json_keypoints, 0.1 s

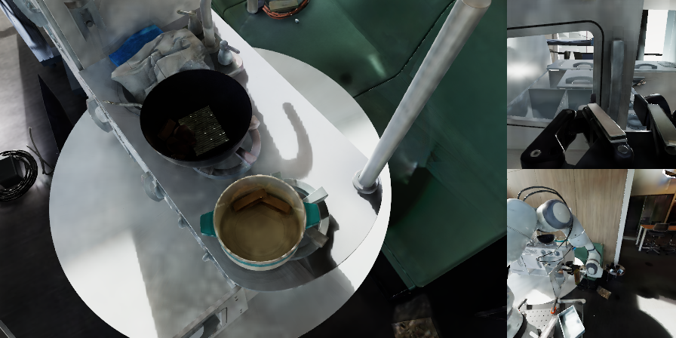R 438 -96 113, 27 96 1, -1 -1 100, 51. Camera 487 -178 805, 34 30 -89, 64 -77 -1
{"arm": {"points": [405.7, -212.1, 111.7, 438.0, -96.1, 77.4, 437.1, -96.6, 148.6]}}

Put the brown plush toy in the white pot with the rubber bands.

{"arm": {"points": [396.0, -243.9, 131.7, 427.0, -129.7, 90.9, 427.3, -126.6, 162.2]}}
